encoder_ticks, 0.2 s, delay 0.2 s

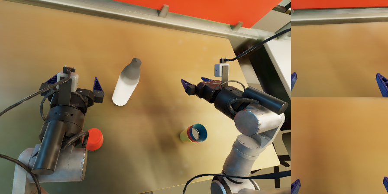R joints -11 -7 -6 -139 -14 87 -92, 440 -213 237, 81 13 -57, 15 -99 -1, 103. L joints 12 11 0 -133 17 39 94, 439 218 221, 95 -15 -27, -15 -99 2, 103. Camera 158 198 716, 37 -35 -86, -13 -94 32
1919,1969,1976,468,1887,3043,1004,103,2182,2175,2050,534,2246,2496,3117,103

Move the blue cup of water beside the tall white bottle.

1958,1951,1945,467,1824,3047,957,103,2182,2175,2050,534,2246,2496,3117,103
